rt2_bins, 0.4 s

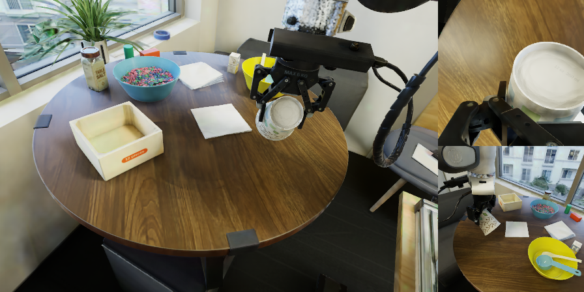R 505 85 106, -4 12 -99, 93 37 1, 73. Camera 423 511 400, 33 -67 -67, -85 -51 10

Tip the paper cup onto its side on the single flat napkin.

0 137 125 114 73 108 131 44
